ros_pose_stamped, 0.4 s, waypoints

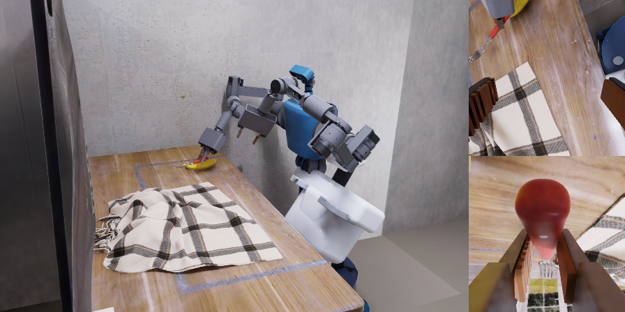R 510 -114 83, 61 19 -77, -30 95 0, 15. L 362 101 234, 22 -50 -84, -87 28 -40, 68. Camera 994 1676 771, -32 -88 -34, -94 34 0
right_pose: {position: {x: 0.5096, y: -0.1138, z: 0.0829}, orientation: {x: -0.142, y: 0.930, z: 0.052, w: 0.334}}
right_gripper: {position: 0.0147}
left_pose: {position: {x: 0.3623, y: 0.1010, z: 0.2343}, orientation: {x: 0.528, y: -0.800, z: 0.282, w: 0.046}}
left_gripper: {position: 0.0676}

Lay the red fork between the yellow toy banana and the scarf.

right_pose: {position: {x: 0.4561, y: -0.0958, z: 0.0614}, orientation: {x: -0.050, y: 0.940, z: 0.018, w: 0.336}}
right_gripper: {position: 0.0000}
left_pose: {position: {x: 0.3623, y: 0.1010, z: 0.2343}, orientation: {x: 0.529, y: -0.800, z: 0.281, w: 0.046}}
left_gripper: {position: 0.0680}
